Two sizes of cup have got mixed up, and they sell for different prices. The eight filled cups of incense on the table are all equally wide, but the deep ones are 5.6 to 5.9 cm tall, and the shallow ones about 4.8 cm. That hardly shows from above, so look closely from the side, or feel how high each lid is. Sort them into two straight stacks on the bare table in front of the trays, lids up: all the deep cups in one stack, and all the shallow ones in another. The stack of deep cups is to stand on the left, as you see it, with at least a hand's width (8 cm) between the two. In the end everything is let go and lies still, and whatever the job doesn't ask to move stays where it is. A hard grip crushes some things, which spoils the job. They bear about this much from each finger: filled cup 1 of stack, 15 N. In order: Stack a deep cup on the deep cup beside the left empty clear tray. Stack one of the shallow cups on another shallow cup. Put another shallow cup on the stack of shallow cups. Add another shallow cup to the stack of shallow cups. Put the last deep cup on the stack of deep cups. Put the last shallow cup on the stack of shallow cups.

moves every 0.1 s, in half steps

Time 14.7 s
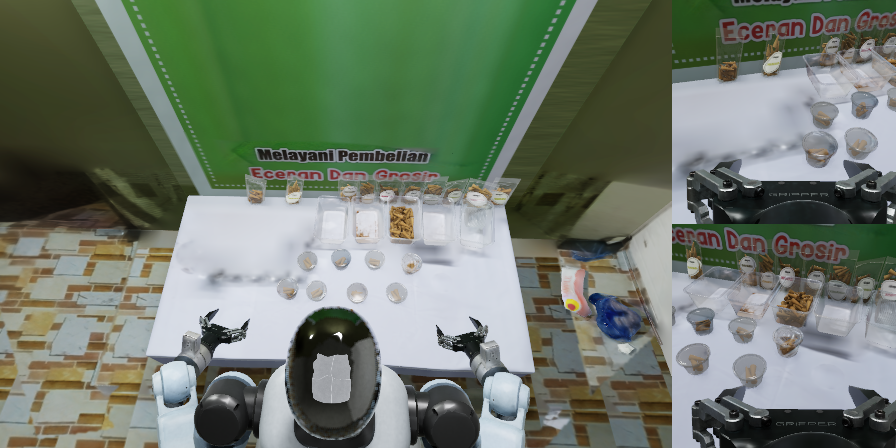C559 R585801348481560578597498525104e572762204 L420801353526557578595498469104e430765208

R493516524496500502495
R486530549494500502495
R481536567494500500495e569538557
R480540571494500500500e579532564
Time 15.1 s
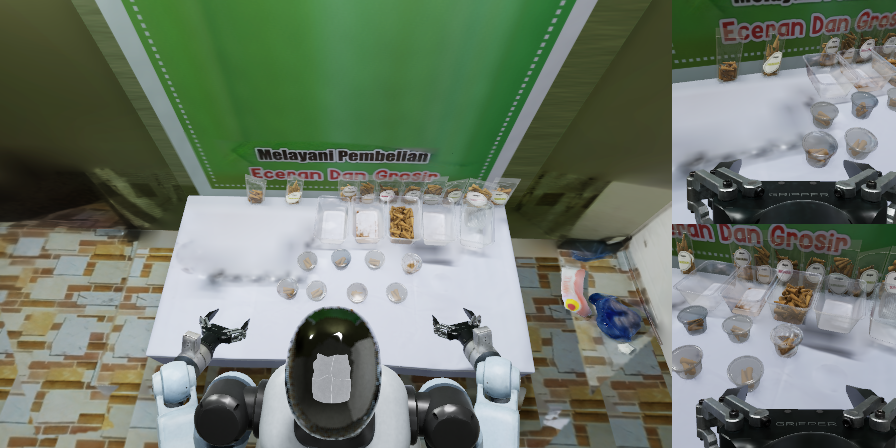C559 R584807358482563575597499524099e583766213 L420801353526557578595498469104e430765208

R474550579492498500500
R474558589490498499500
R473570593488496495500e661468638
R471572602488498497500e618488658
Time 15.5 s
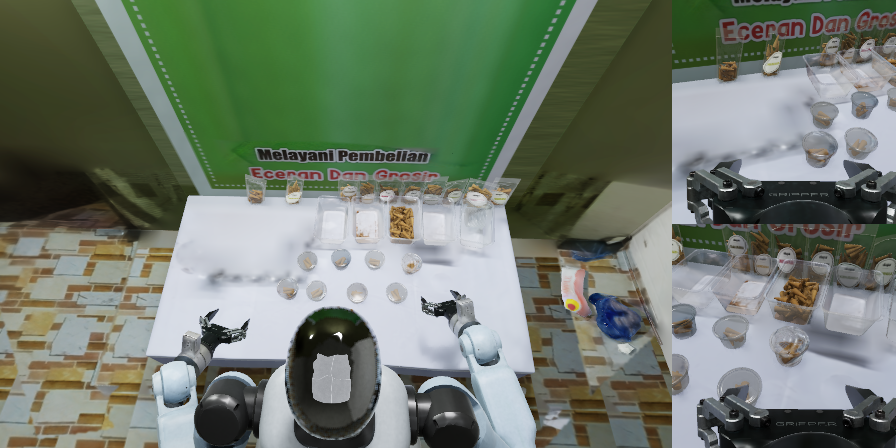C559 R578819378482568571597501524099e611764236 L420801353526557578595498469104e430765208

R473570601488498497500
R477566601490498495500
R479562599490500497500e529506645
R483558597490500497500e519500639
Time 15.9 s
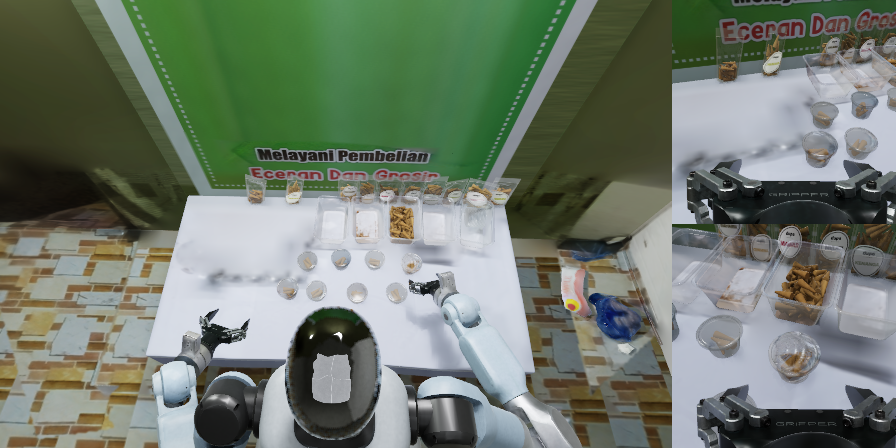C559 R572832398483574565597501524099e620767265 L420801353526557578595498469104e430765208

R488548581492500494500
R489538565494500496500
R494522534e498498546
R503508510e505492518
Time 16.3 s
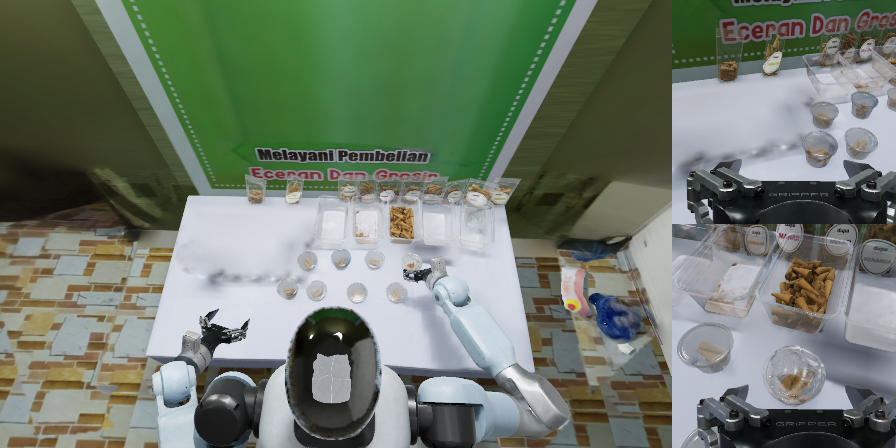C559 R570838409484576563597500525099e619768280 L420801353526557578595498469104e430765208

R504502500
hold
hold
R497518512500500500495
R493536526500500500495
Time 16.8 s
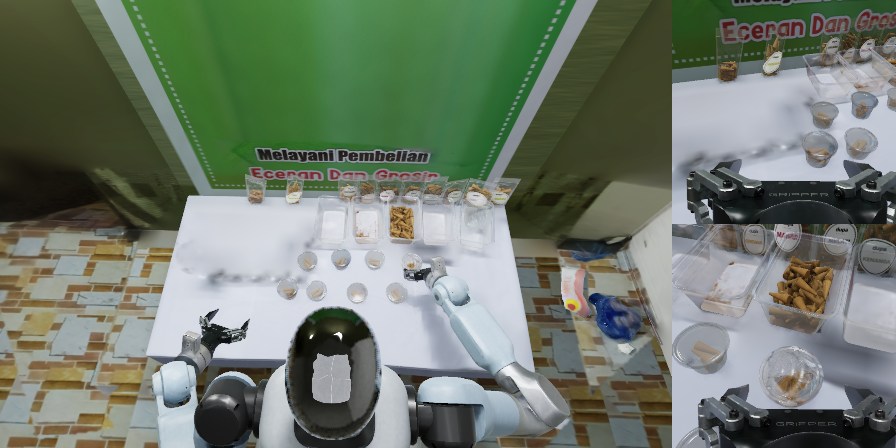C559 R570840411484576563597500525096e619768282 L420801353526557578595498469104e430765208

R490550535498500500491
R490554539498500500494e489502553
R494544534500500500490e499490550
R501536526500500498490
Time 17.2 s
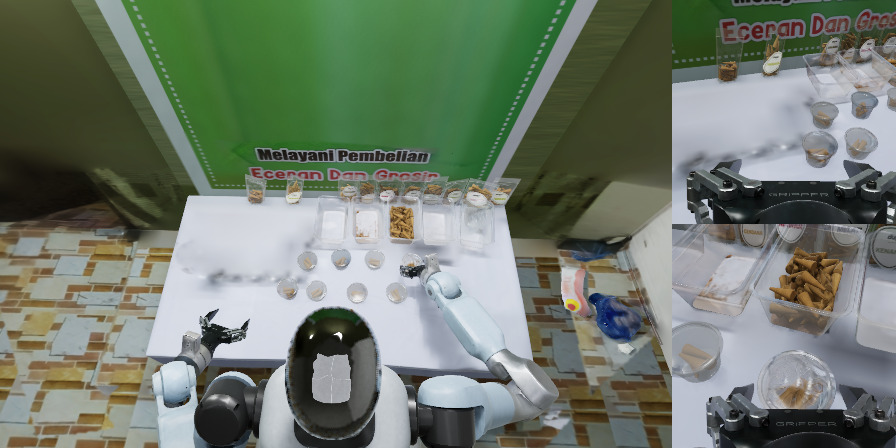C559 R568850418484576563597500525086e616769290 L420801353526557578595498469104e430765208

R501520512500502498490
R496508502500500500490
R498500500500500500490e504494504
R500500498500500500490
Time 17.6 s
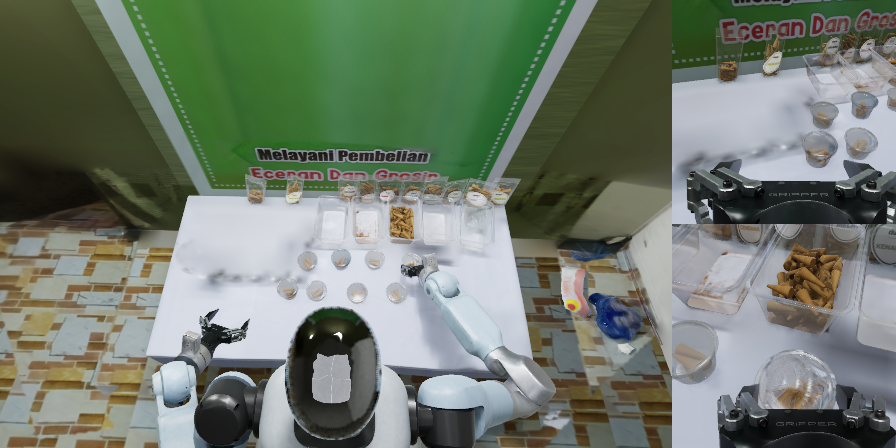C559 R568851419485576563597500524073e615770292 L420801353526557578595498469104e430765208

R502498500500500500490
R500500500500500500490
R498500500500498500490
R498500500500500500490
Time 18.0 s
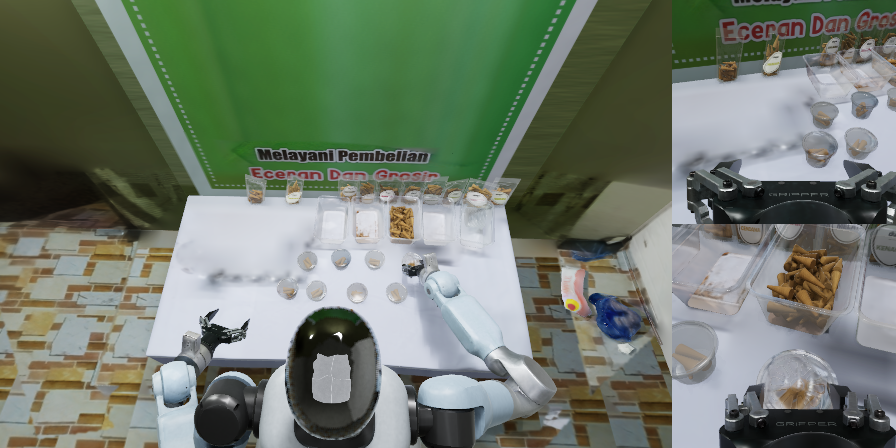C559 R568851419484576563597500524064e616769292 L420801353526557578595498469104e430765208

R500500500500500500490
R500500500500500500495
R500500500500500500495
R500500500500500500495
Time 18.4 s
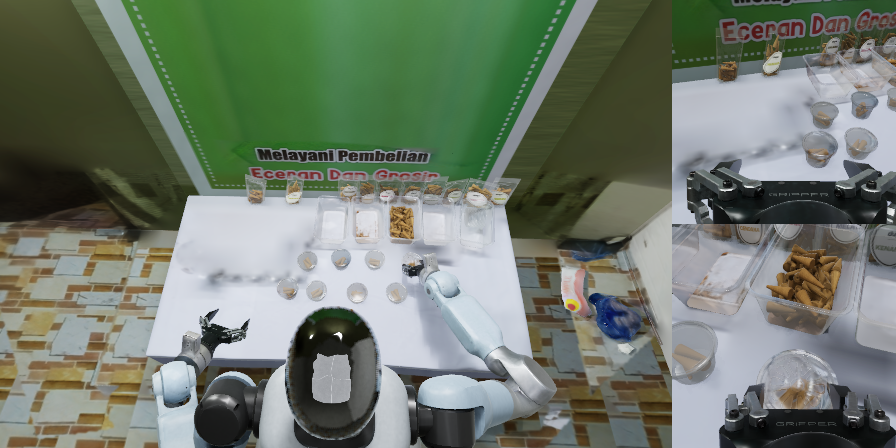C559 R568851419485576563597500524064e616769292 L420801353526557578595498469104e430765208

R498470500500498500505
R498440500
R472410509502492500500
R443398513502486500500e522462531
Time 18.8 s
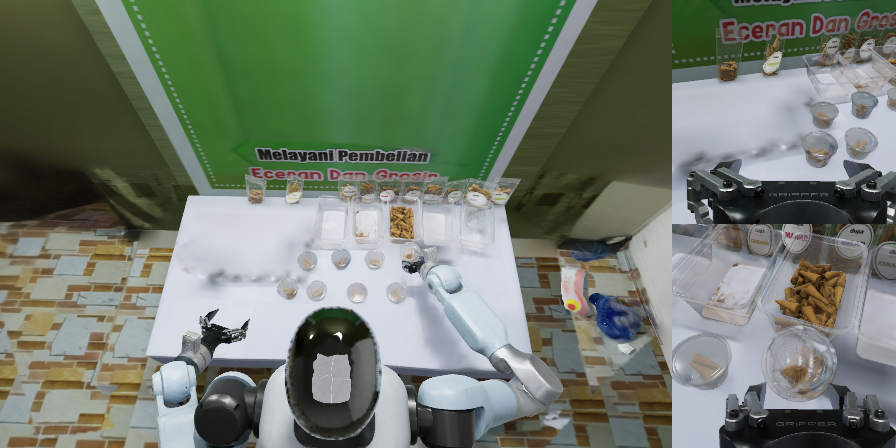C559 R564840418482577561596500528062e618766294 L420801353526557578595498469104e430765208

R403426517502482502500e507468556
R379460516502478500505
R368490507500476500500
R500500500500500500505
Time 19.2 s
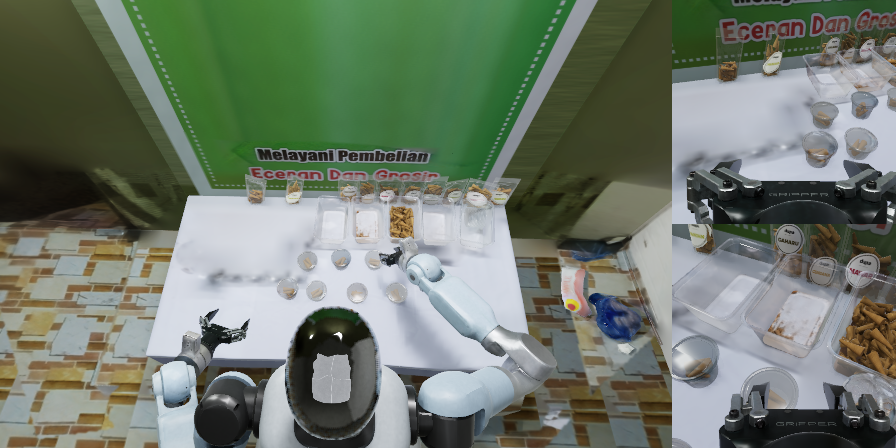C559 R543832421473576559592501540056e616763305 L420801353526557578595498469104e430765208

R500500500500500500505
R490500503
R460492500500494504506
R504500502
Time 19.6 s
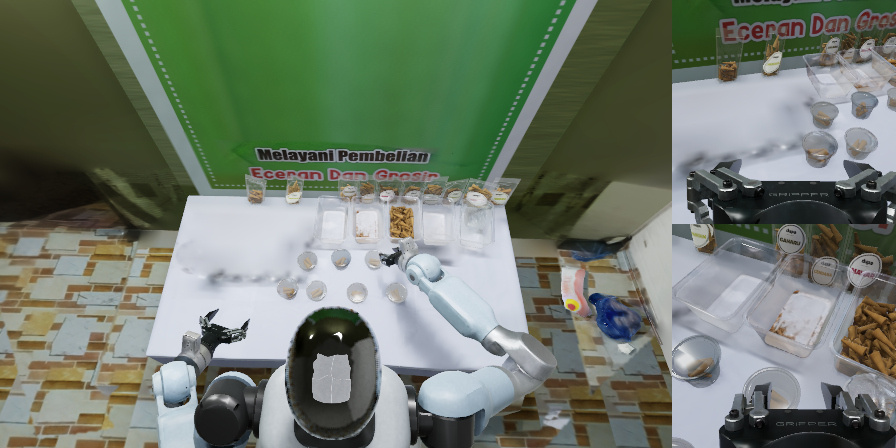C559 R542832421473576558591501541051e616762305 L420801353526557578595498469104e430765208

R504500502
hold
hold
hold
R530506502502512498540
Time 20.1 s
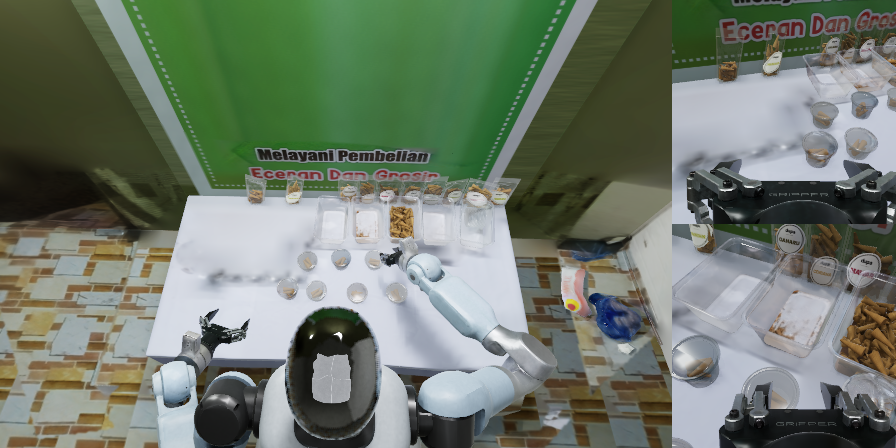C559 R544832421474576559592500539056e617762304 L420801353526557578595498469104e430765208

R558512503502524498540
R578520502500534500536
R590520503500540500518e513492485
R582518502500534500507e516482495
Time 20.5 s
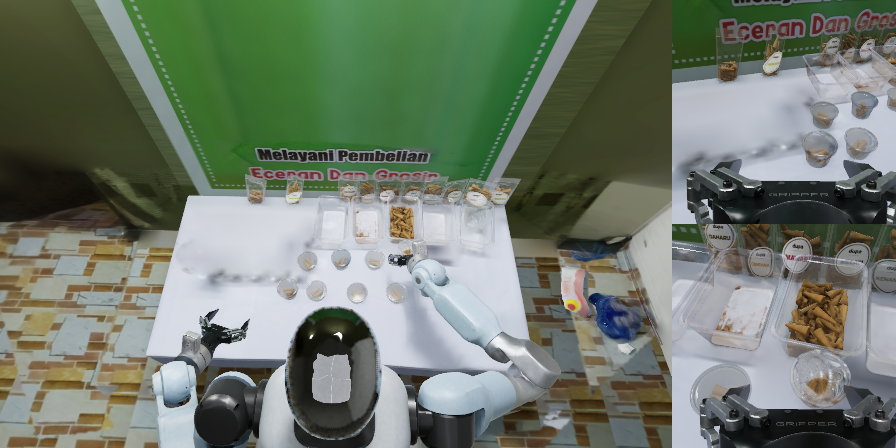C559 R560836421490576564599500515096e618763300 L420801353526557578595498469104e430765208

R570516502500526498500
R534510502500514500500
R508504500
hold
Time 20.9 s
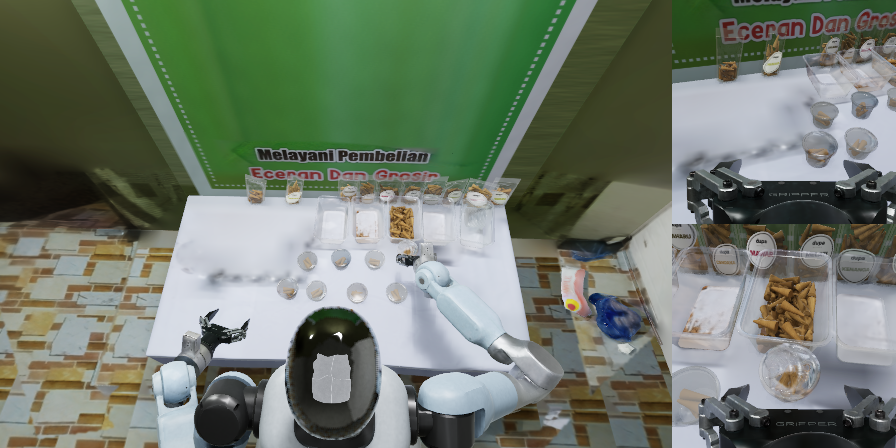C559 R567837421496576564600499507097e618763300 L420801353526557578595498469104e430765208

hold
R497518516500500500496
R496538532
R496552540500500500493
R500558544500502500494e472506545
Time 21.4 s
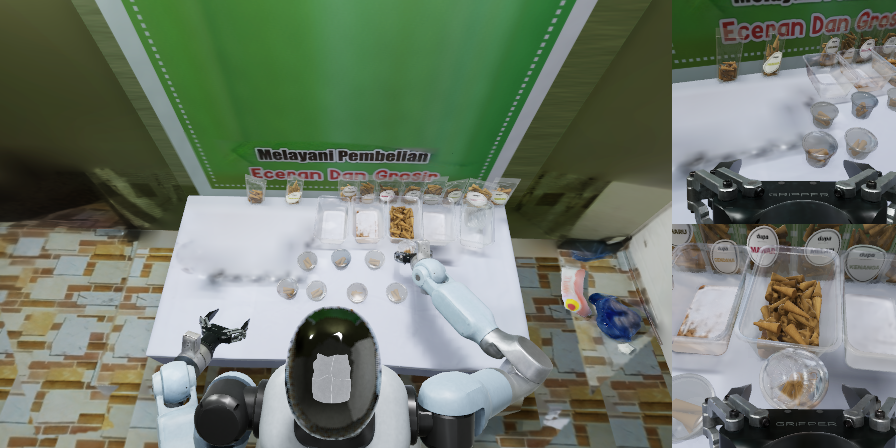C559 R566845428495576565600500507092e614765304 L420801353526557578595498469104e430765208

R502550538498502500490e478498543
R506538530498500498490
R505518516500500498490
R502506502500500500490
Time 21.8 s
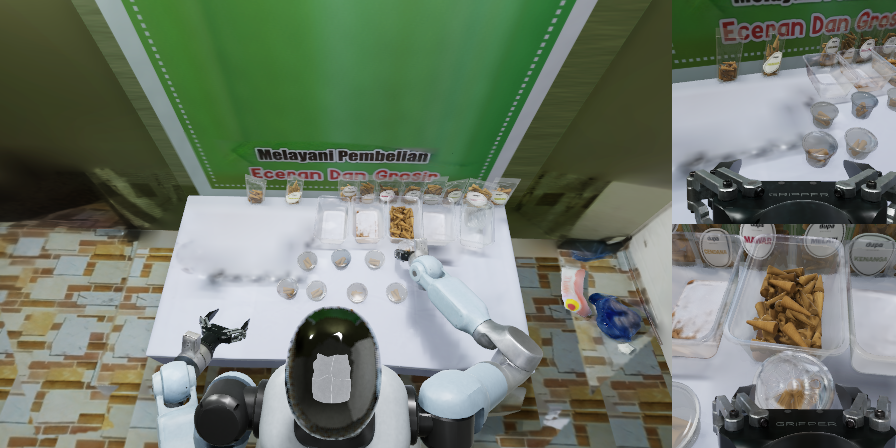C559 R566851433496577564600500507079e611765310 L420801353526557578595498469104e430765208

R500500500500500500490
R500500502500500500490
R500500500500500500490
R500500500500500500490
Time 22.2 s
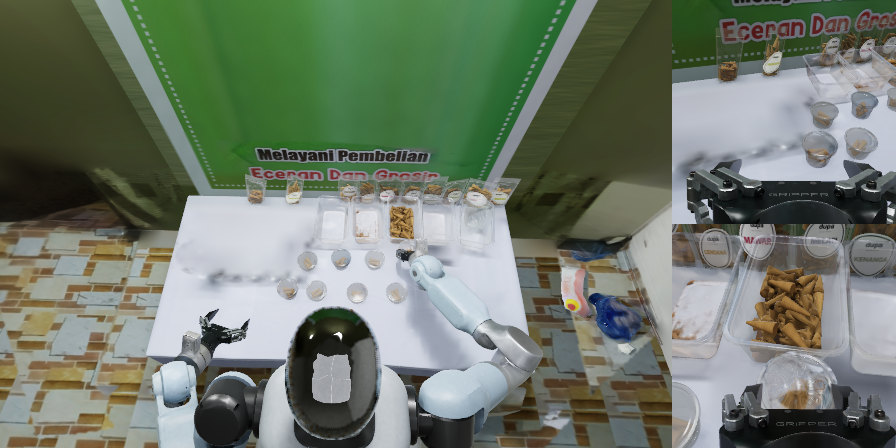C559 R566851433496576564600500507067e611765310 L420801353526557578595498469104e430765208

R500500500500500500490
R500500500500500500490
R500500500500500500490
R500500500500500500495
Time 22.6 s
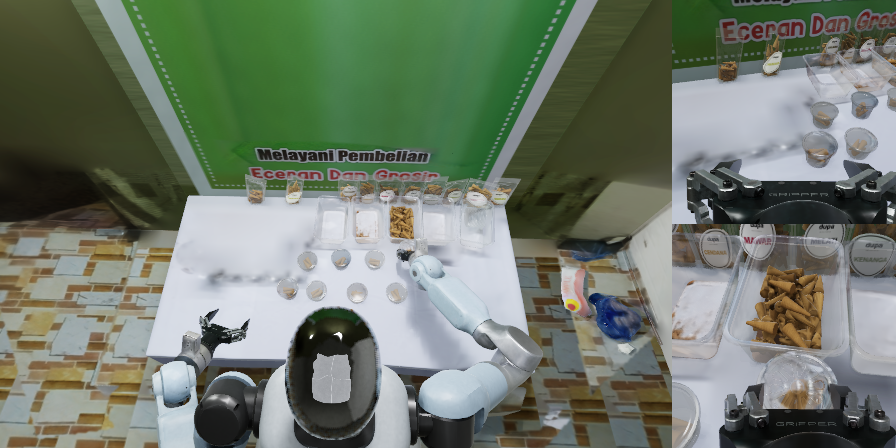C559 R566851433496576564600500507065e611765309 L420801353526557578595498469104e430765208

R499498490500500500495
R499496478500500500495
R499490474500500500505
R499482478
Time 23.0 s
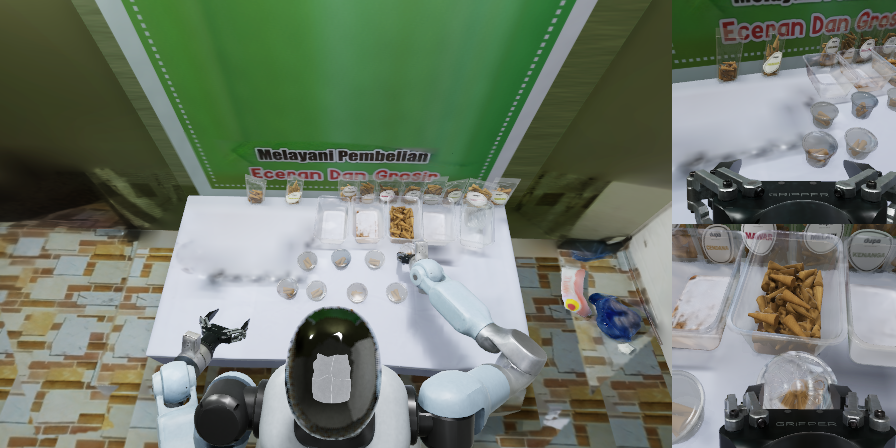C559 R566850429496577564600500507065e614764307 L420801353526557578595498469104e430765208

R495458488502498500500e524472499
R492442492500496500500e528462505
R468418502502484500500
R444406501502476500500
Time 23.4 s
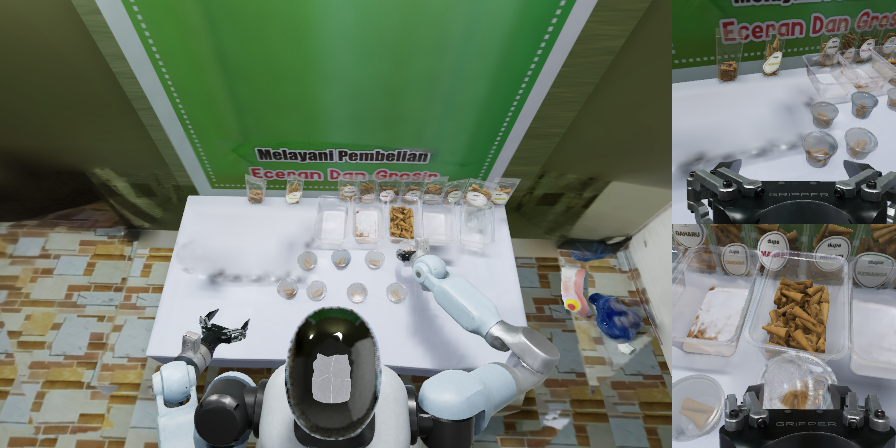C559 R562838427492577563599499514065e618758308 L420801353526557578595498469104e430765208

R406434493502468502500
R373466486502460502500
R375496476498462500500e486482543
R391498481500468500500e486480547
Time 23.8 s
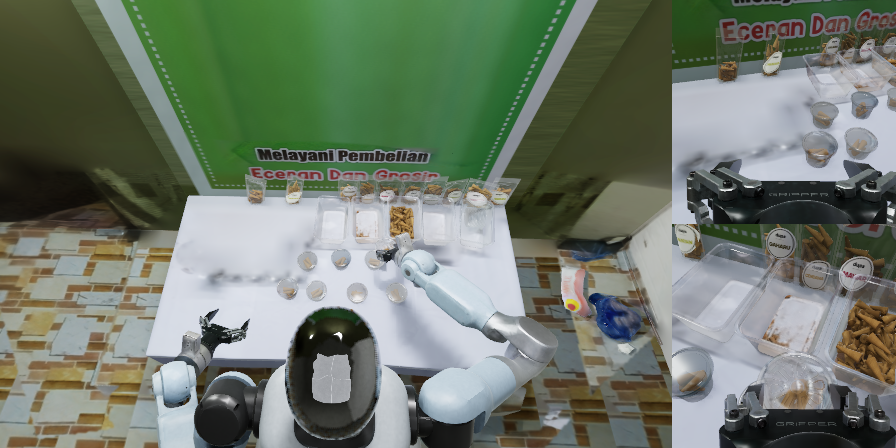C559 R539832424475577559592500539065e617755314 L420801353526557578595498469104e430765208

R417496490502474500500
R429498492500478500500
R466500496500490500500
R492500500e501488512
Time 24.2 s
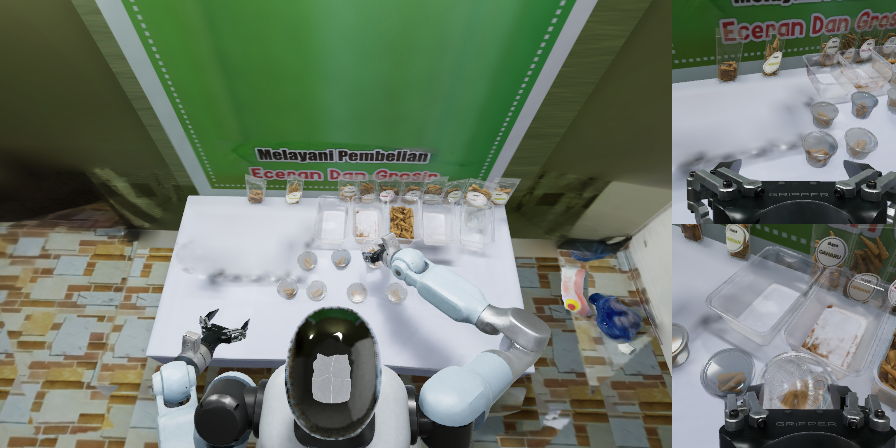C559 R527831423468576556587500549065e614754319 L420801353526557578595498469104e430765208

Re502486508
R504500502
hold
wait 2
R474500503
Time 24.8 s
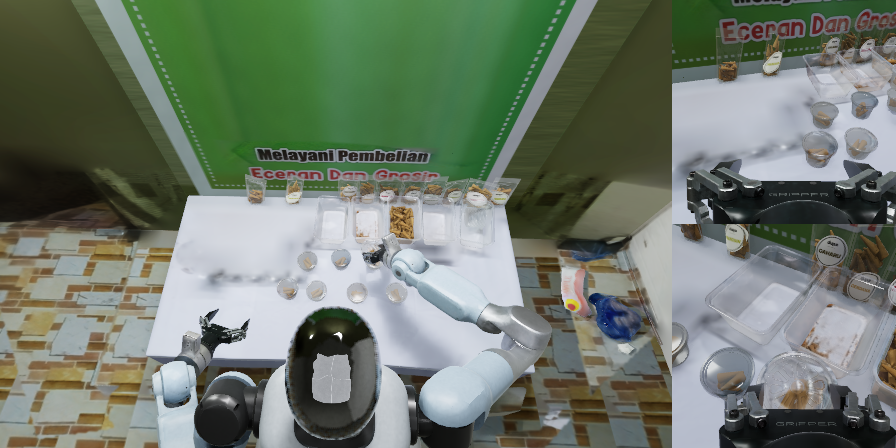C559 R528832423469576556587500549065e614753320 L420801353526557578595498469104e430765208

R448500503
R412498498
R404498501e447508553
R406500501e447498555
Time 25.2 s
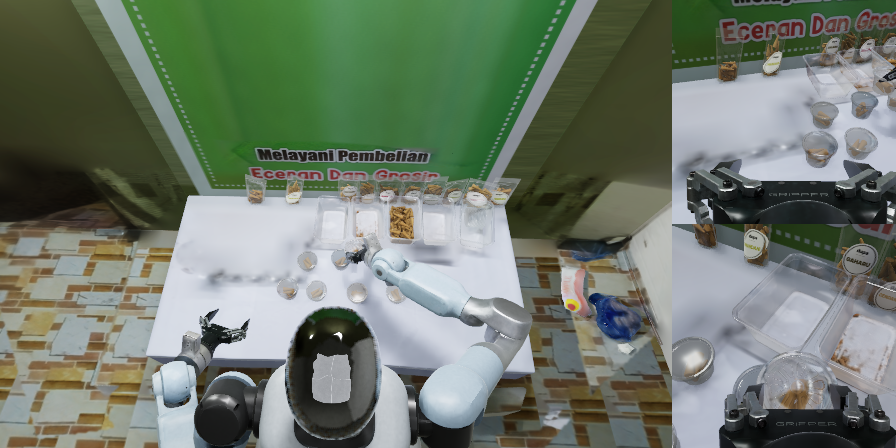C559 R513832423468576556587501549065e607756326 L420801353526557578595498469104e430765208

R420500504
R450512503
R470524500
R492528500e489482521
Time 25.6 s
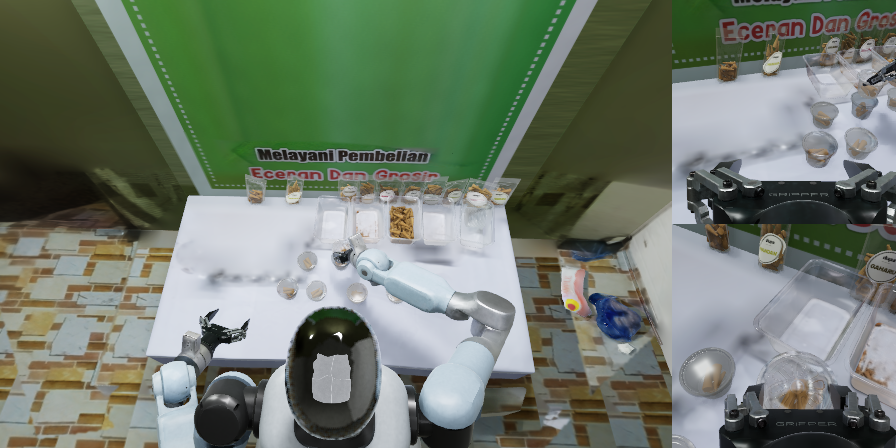C559 R501834424468576556587500549065e599757332 L420801353526557578595498469104e430765208

R494524496e495474524
R502510502500498498533
R498506500500498498533
R496502498500500500524
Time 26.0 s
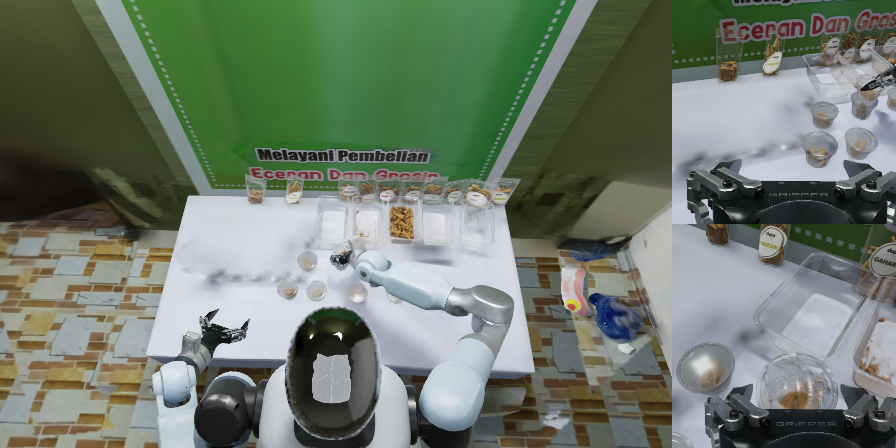C559 R501836424469576556587500549093e598754335 L420801353526557578595498469104e430765208

R496502498500500500508e498488508
Re500488508
hold
hold
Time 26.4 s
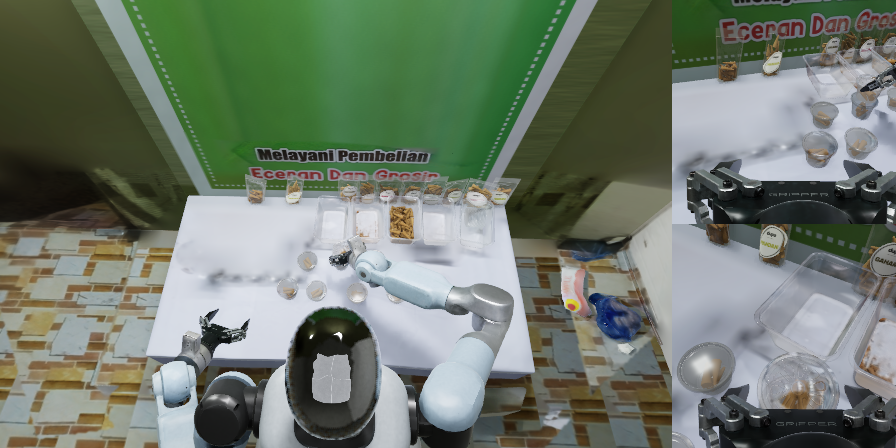C559 R501837424469576556587499549097e598753336 L420801353526557578595498469104e430765208

hold
hold
hold
hold
hold
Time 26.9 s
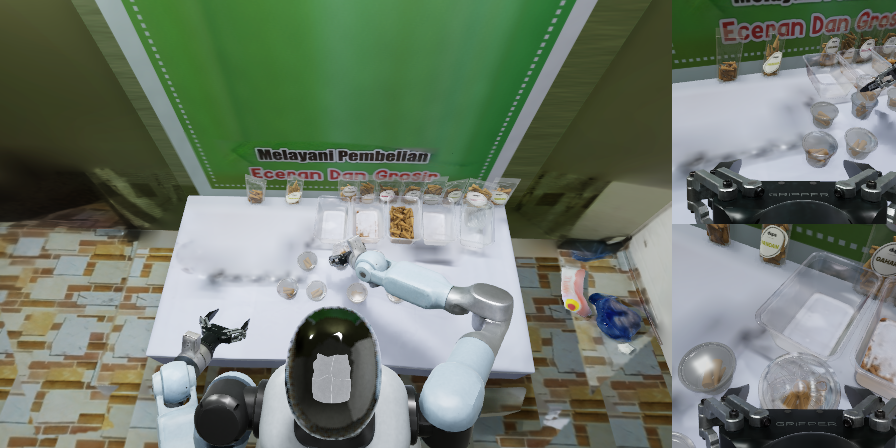C559 R501837424468576556587500549097e599753335 L420801353526557578595498469104e430765208

R509476482
R520452465
R501444432500492502500
R475448405500486502500e539472484
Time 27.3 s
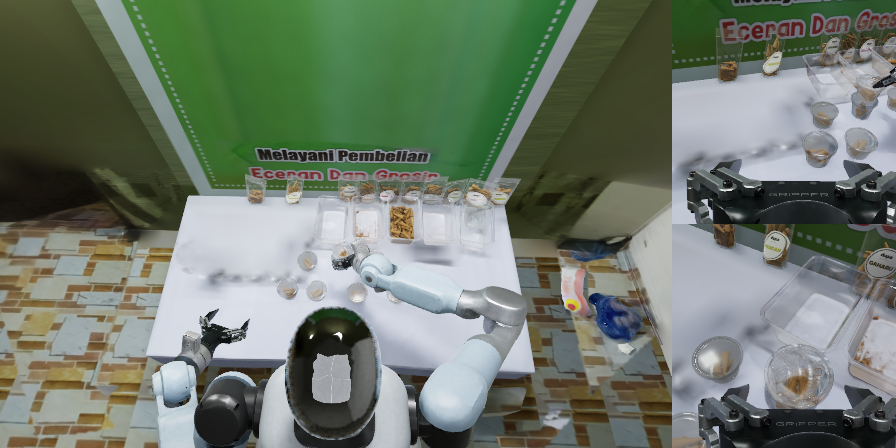C559 R504830417469576556587499550097e604750333 L420801353526557578595498469104e430765208

R446486385500480502500e518488491
R432518381500476500500
R436548383498478500500
R439554397498480500500
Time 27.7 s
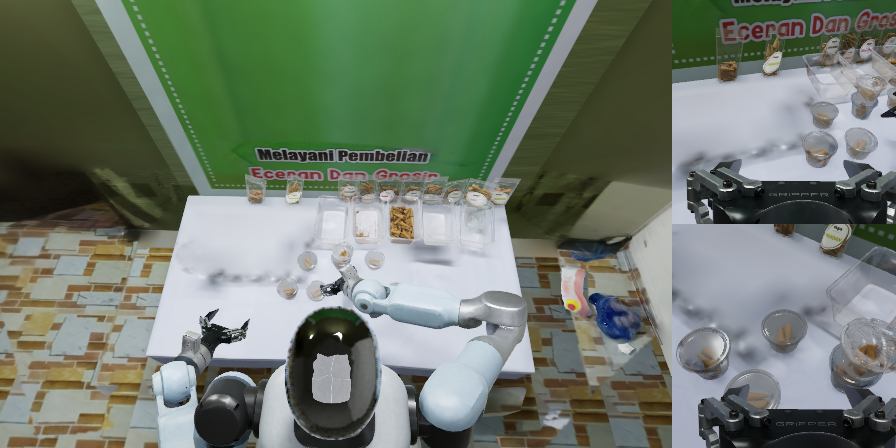C559 R492831395460576552579499562097e605751331 L420801353526557578595498469104e430765208

R456552416498484500500
R465542436498488500500
R482524465498494500500
R493508488
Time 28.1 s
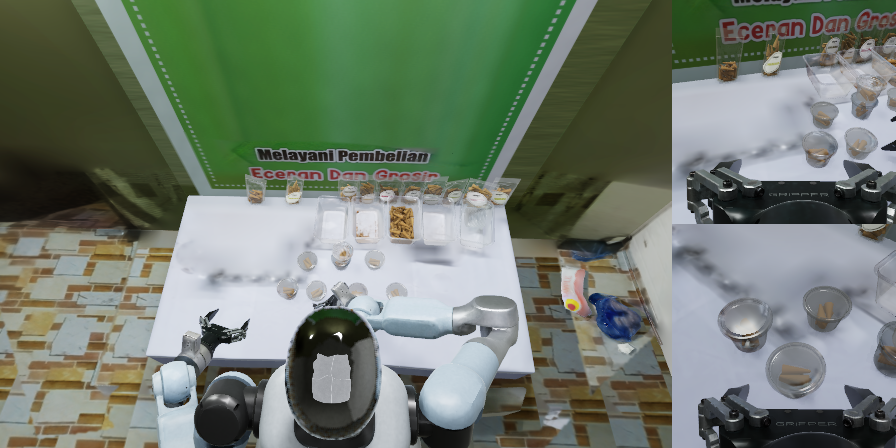C559 R485840382456577547573500568097e602755330 L420801353526557578595498469104e430765208

hold
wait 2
R493518512500500500495
R483536525500500500495
R476552533500500500492
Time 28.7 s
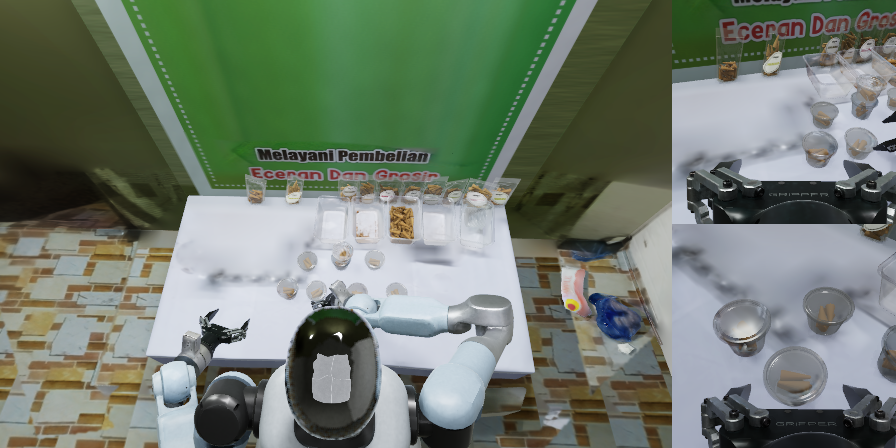C559 R482844386456576547573500569093e599757332 L420801353526557578595498469104e430765208

R474560535500500500495
R481552529500500498490
R487540523500502498490
R493520512500502498490
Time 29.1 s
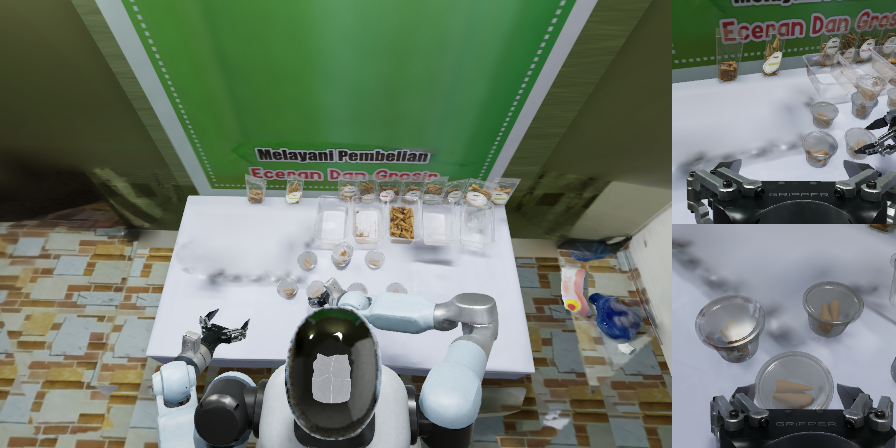C559 R478853391456576548573500568082e592761334 L420801353526557578595498469104e430765208

R498508502498500500490
R500502498500500500490
R502500500500500500490
R500500500500500500490
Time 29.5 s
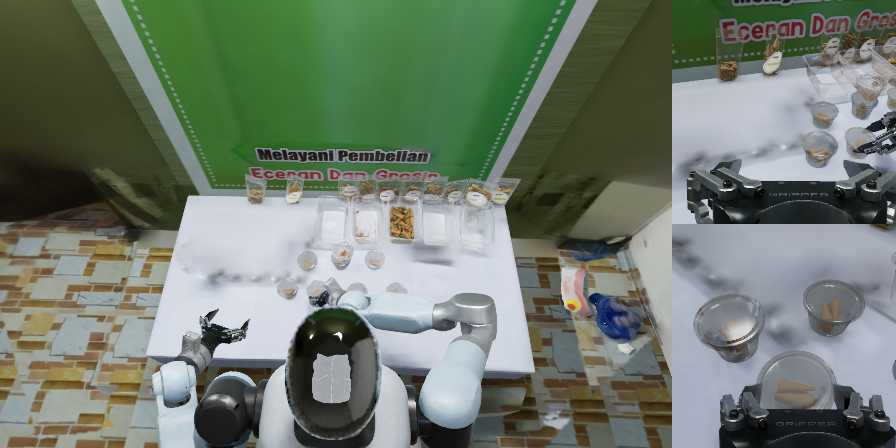C559 R478853391456576547573500568069e592761334 L420801353526557578595498469104e430765208

R500500498500500500490
R500500498500500500490
R500500500500500500490
R500500500500500500490
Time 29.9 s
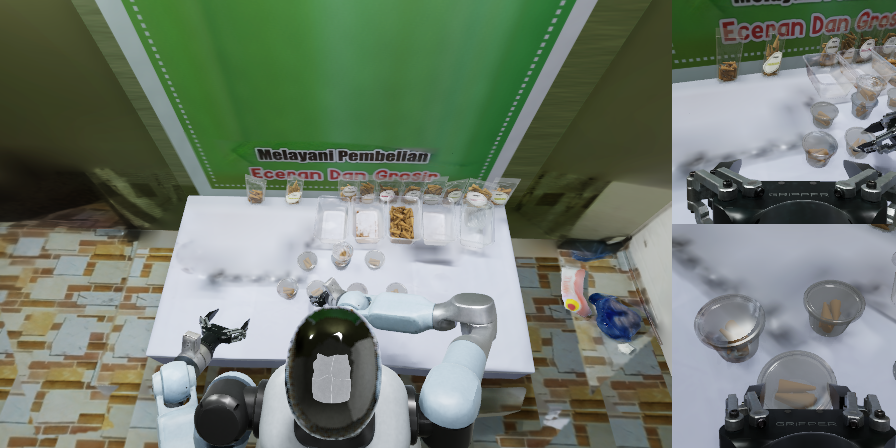C559 R478853391456576547573500568064e592761334 L420801353526557578595498469104e430765208

R500500500500500500490
R500500500500500500495
R502470500500502500495
R504438500500504500495
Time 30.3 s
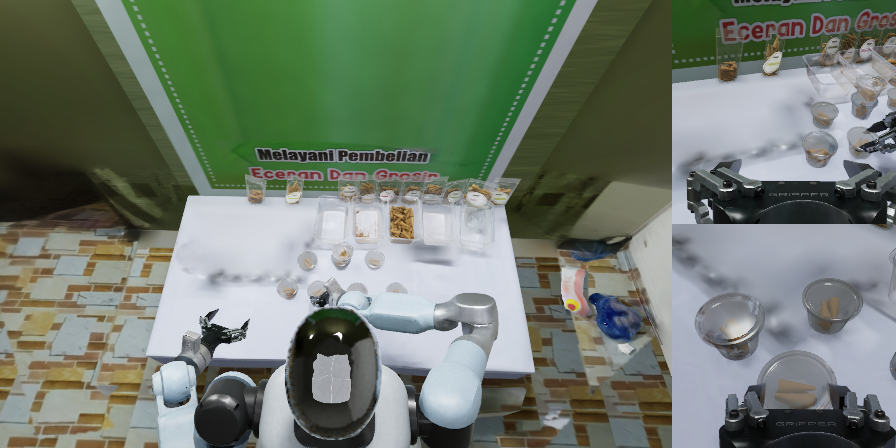C559 R479850390457577547574500567064e594760333 L420801353526557578595498469104e430765208

R524406495502514502505
R549396483502522502500
R582432462500526502500
R606466451500532502500
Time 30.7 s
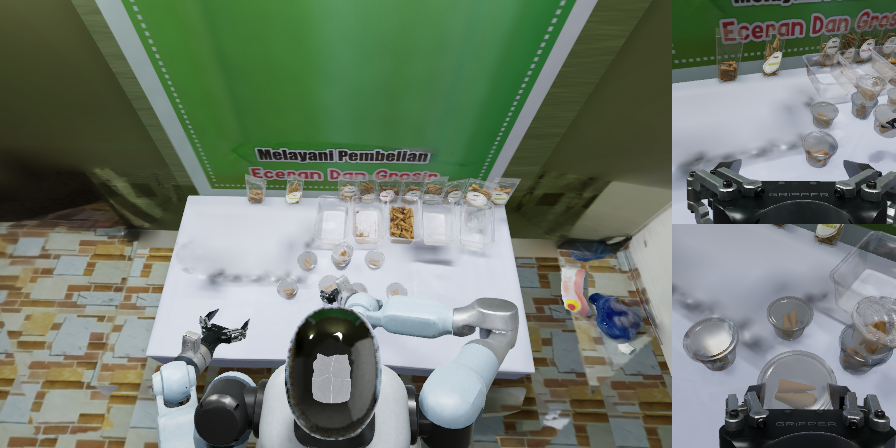C559 R491835388465576554583499555064e602757329 L420801353526557578595498469104e430765208

R621492444498534502500
R615492446500532504500
R616492452500532502500e561502407
R610494452498532500500e553500407
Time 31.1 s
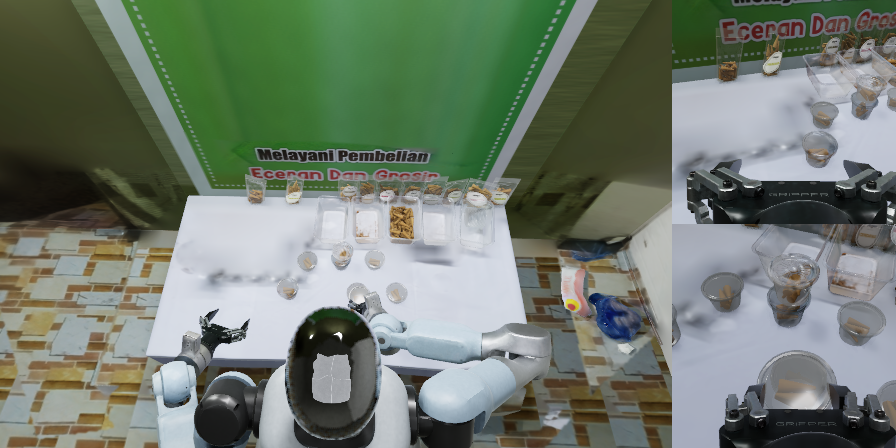C559 R521834376482577562596499529064e618755311 L420801353526557578595498469104e430765208

R588496461498526502500
R567494471500520502500
R533494486502510500500
R506496496
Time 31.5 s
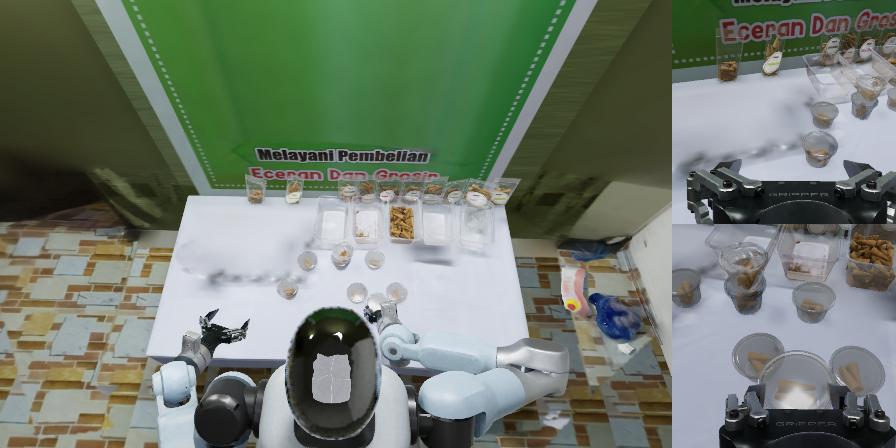C559 R532834371489577563598499518064e624753302 L420801353526557578595498469104e430765208

hold
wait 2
R519502519
R538504536
R565504559
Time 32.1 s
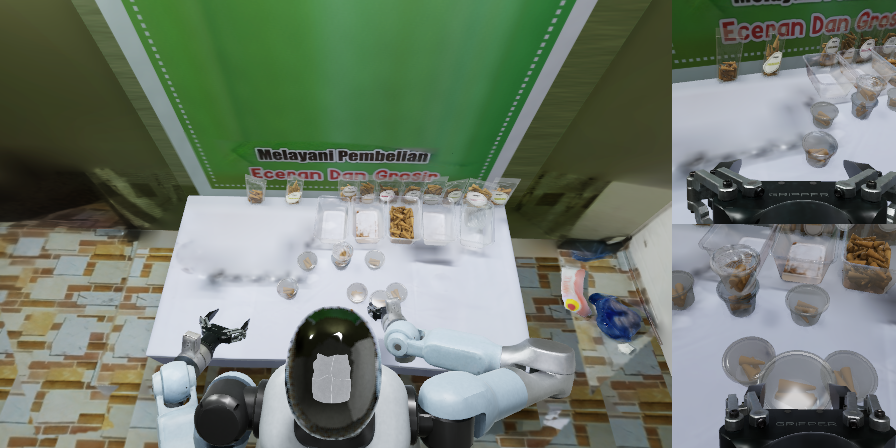C559 R537835375488577563598500519064e626750301 L420801353526557578595498469104e430765208

R571506566
R573506566
R565506559e513484481
R544514540e503500486
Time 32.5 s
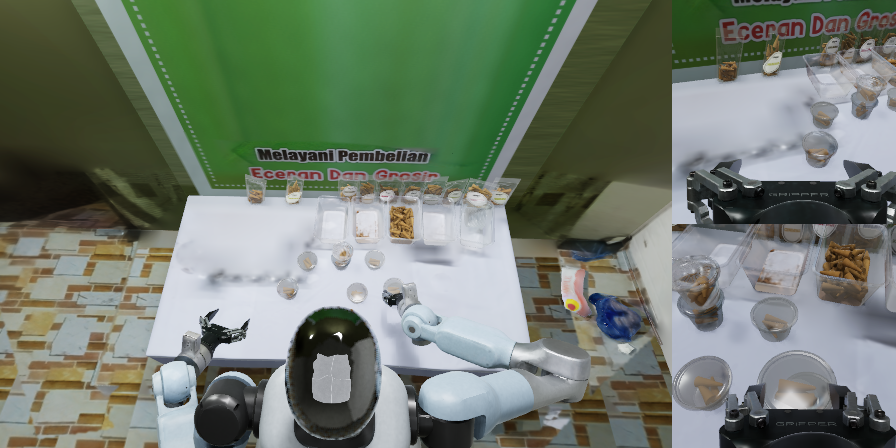C559 R548836386488576563598500519064e630744298 L420801353526557578595498469104e430765208

R527526523
R510526505
R504520502
R498514500498500500534
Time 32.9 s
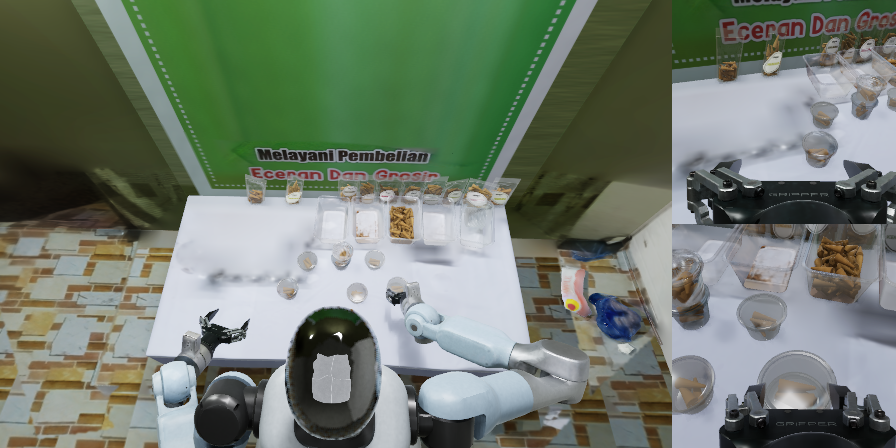C559 R552840389489576564598499518068e630746298 L420801353526557578595498469104e430765208

R498508500498500500534
R498504500500500500525
R500502502500500500509
hold
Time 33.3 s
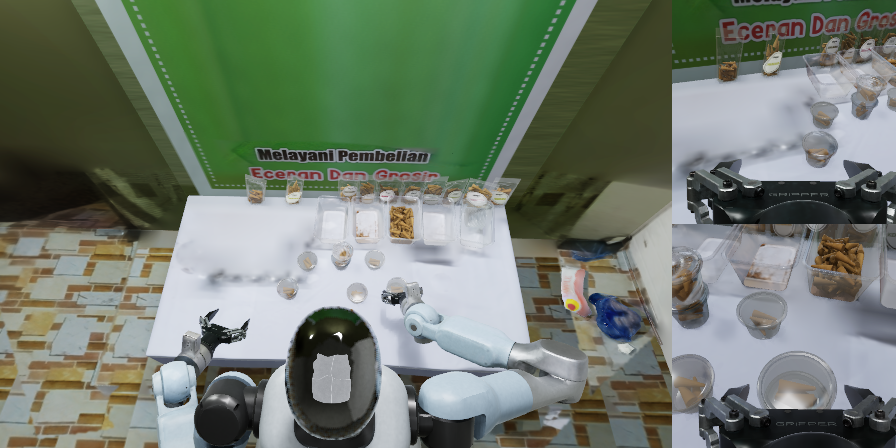C559 R552841389489576564598499518097e629746298 L420801353526557578595498469104e430765208

hold
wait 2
R499476490
R503452480
R490436503502498502500
